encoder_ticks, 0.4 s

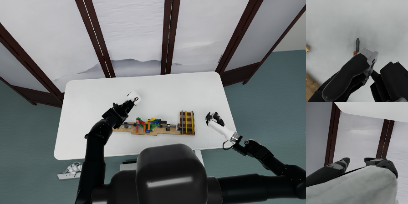R joints 12 -81 34 101 144 -18 -41, 391 -347 219, 94 -18 -29, 13 97 -18, 26, tips -18 139 186, -14 181 189, -25 143 149, -46 148 144, -68 151 138. L joints -85 -4 51 -37 69 6 0, 571 104 42, 0 1 -100, 76 -65 -1, 12, tips 45 123 189, 46 177 195, 49 130 149, 69 135 140, 89 138 130. Camera -7 12 1143, 47 -3 -88, -7 -100 0
2182,1123,2431,3192,3681,1838,1577,26,-18,139,186,-14,181,189,-25,143,149,-46,148,144,-68,151,138,1076,2007,2625,1630,2830,2119,2047,12,45,123,189,46,177,195,49,130,149,69,135,140,89,138,130

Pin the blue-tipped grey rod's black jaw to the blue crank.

2182,1123,2431,3192,3681,1838,1577,27,-18,140,185,-14,180,189,-25,143,149,-46,148,144,-68,151,138,960,2112,2643,1355,2870,2196,2125,0,45,123,189,46,177,195,49,130,149,69,135,140,89,138,130
